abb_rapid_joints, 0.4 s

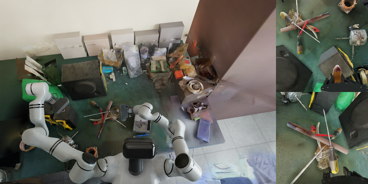R joints 65 115 -104 -82 -137 -78 139, 412 102 106, 34 50 -80, 90 7 43, 39. L joints -47 -42 99 52 97 106 -47, 367 486 247, 16 6 -98, -80 60 -10, 22. Camera -98 2 1243, 51 -1 -86, 0 -100 1
T_ROB_R: MoveAbsJ [65.0,115.0,-103.5,-81.5,-137.5,-77.6,138.8], vmax, fine, tool0;
T_ROB_R: g_MoveTo 39.4;
T_ROB_L: MoveAbsJ [-47.0,-42.2,98.5,51.8,97.4,105.8,-46.8], vmax, fine, tool0;
T_ROB_L: g_MoveTo 22.3;

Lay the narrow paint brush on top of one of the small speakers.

T_ROB_R: MoveAbsJ [80.3,115.9,-104.2,-64.3,-131.9,-75.1,133.7], vmax, fine, tool0;
T_ROB_R: g_MoveTo 39.1;
T_ROB_L: MoveAbsJ [-39.5,-41.5,99.0,39.7,99.0,96.9,-8.5], vmax, fine, tool0;
T_ROB_L: g_MoveTo 0.0;
